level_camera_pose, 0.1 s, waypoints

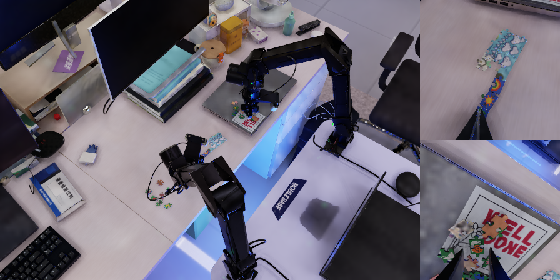R 142 1177 892, 0 100 -1, -11 -1 -99, 22. L -43 1190 704, 24 65 72, 95 0 -31, 0. Camera 1219, 0 84 55, 100 0 0
R535794473500600499489499401022 L489797426524565572595500469000

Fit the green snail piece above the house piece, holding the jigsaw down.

R535794473500600499490499401022 L489798426525564573595499469000
